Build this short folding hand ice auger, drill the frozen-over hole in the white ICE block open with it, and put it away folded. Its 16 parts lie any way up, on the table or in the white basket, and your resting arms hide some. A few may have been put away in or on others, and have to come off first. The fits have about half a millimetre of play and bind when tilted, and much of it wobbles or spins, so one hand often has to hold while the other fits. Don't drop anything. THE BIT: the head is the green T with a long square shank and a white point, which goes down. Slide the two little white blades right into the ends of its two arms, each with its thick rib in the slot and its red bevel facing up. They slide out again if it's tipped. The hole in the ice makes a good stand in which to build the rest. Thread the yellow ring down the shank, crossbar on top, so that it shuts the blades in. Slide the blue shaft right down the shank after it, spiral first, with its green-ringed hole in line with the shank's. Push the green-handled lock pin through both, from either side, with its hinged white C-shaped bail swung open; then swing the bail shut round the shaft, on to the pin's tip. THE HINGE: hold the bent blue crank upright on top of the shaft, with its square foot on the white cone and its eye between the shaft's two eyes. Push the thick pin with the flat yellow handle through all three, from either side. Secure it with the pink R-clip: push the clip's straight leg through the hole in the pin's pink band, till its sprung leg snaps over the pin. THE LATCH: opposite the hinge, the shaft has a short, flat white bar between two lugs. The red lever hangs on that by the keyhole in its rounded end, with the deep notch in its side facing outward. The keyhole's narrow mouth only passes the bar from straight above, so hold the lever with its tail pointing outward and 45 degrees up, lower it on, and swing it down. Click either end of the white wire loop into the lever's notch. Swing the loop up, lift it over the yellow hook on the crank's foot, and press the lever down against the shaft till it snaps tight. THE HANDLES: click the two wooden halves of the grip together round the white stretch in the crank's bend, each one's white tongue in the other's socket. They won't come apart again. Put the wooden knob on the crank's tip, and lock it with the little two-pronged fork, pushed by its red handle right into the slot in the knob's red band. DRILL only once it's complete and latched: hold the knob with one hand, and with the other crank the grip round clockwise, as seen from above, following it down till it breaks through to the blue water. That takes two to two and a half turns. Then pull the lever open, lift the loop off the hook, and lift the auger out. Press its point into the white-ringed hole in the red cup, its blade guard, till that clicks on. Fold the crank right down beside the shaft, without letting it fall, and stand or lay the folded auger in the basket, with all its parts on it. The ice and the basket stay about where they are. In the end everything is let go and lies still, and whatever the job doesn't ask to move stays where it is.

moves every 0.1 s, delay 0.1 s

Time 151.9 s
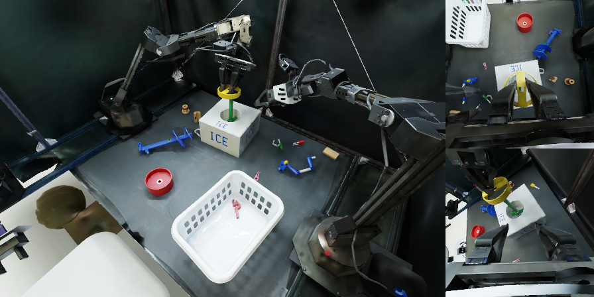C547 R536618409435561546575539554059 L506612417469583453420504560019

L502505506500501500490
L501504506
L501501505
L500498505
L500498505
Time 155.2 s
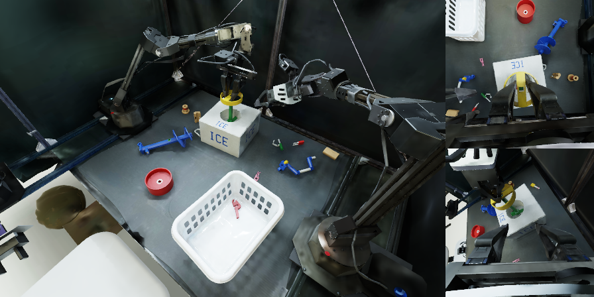C547 R536618408435561546574539554059 L508618416471587459421502561019

hold
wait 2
L500500500500499500490
L500501500
L501501499501499501490
L502502499
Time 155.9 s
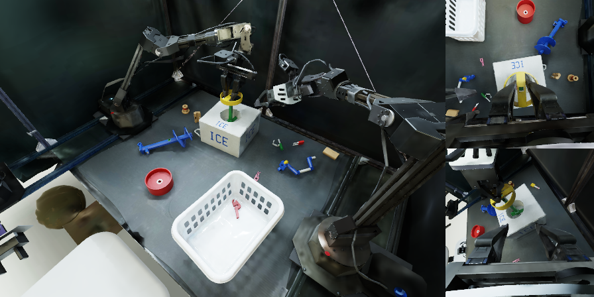C547 R536618408435561546574539554059 L508618416471587459421502561019

L502503498501498501490
L502505499
L502506498
L501505500
L501506500
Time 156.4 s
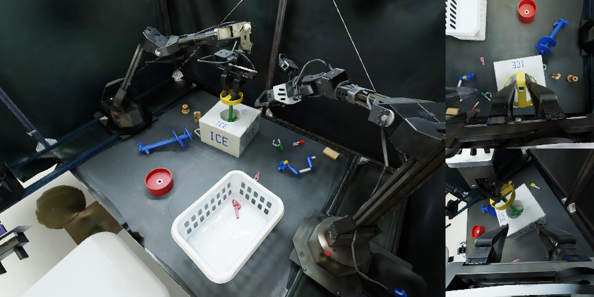C547 R536618408435561546574539554059 L508617416472587460420502560019

L501507500
L501508500
L501507500
L500508499
L500508500
L501506499
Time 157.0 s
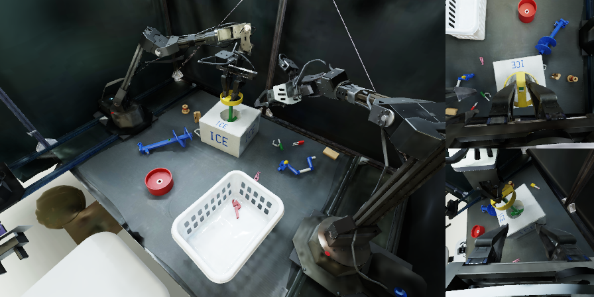C547 R536618408435561546574539554059 L508618416472587460420501559019

L500504500
L500504500
L501504500
L500504500
L500503499
L501503499
L500502500
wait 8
L501502500
L501502500
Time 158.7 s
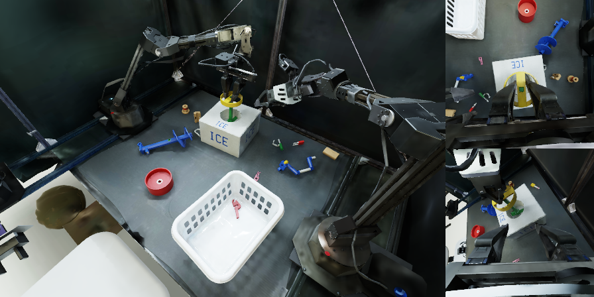C547 R536618408435561546574539554059 L508619416471587460420501559019

L501502500
hold
hold
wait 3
L500503500
L500506499
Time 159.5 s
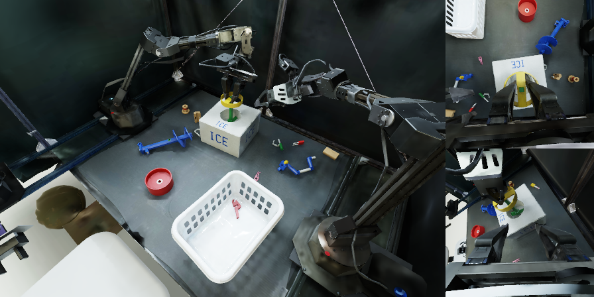C547 R536618408435561546574539554059 L508620416471587460420501560019

L500506500
L500506500
L500505500500499499490
L500503500
L500501500
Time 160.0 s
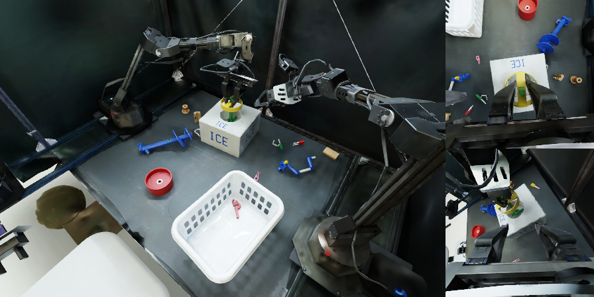C547 R536618408435561546574539554059 L508625416470586460419500559019

L500500500
L499498500500499497490
L500497500500499497490
L500497500500499497490
L499497500500500497490
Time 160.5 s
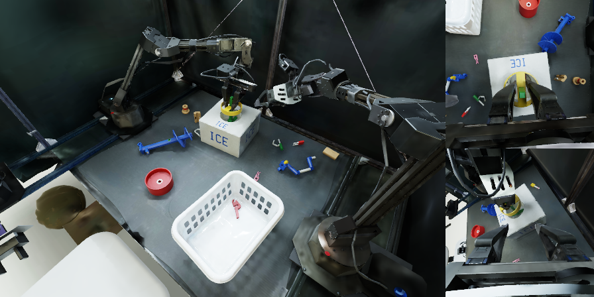C547 R536618408435561546574539554059 L508629415470586459419500558019

L500497501500500497490
L500497501500500497490
L500495501500500497490
L500496501
L500496501
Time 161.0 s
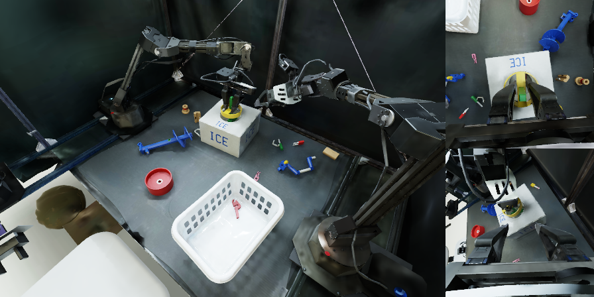C547 R536618408435561546574539554059 L508632415471587459419500559019

L500496501
L500496501
L501497501
L500495501
L500496501
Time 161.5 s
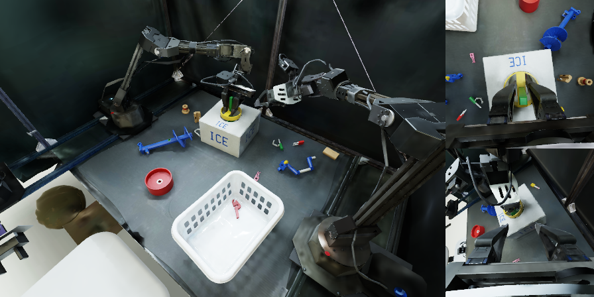C547 R536618408435561546574539554059 L508635415471587459419500559019

L500497501
L501495501
L501496501
L501498501
L501497501
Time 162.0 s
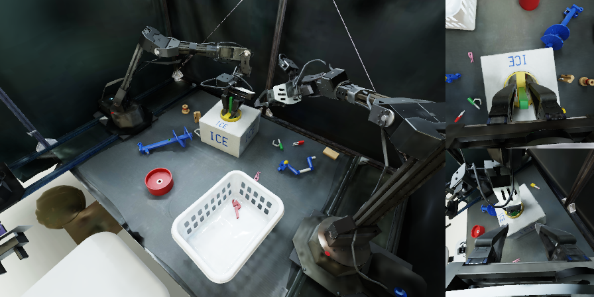C547 R536618408435561546574539554059 L508637415471587459419500559019

L500498501
L500499501
L500498501
L501498501
L501499501
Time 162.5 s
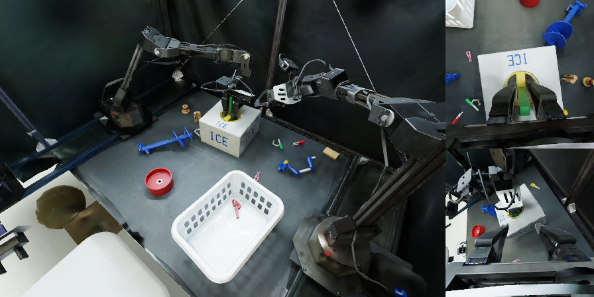C547 R536618408435561546574539554059 L508640415471587459419501559019

L500499501
L501497501
L501495501
L501494501
L501494501
L501494501
L501494501
L501494501
L500495500
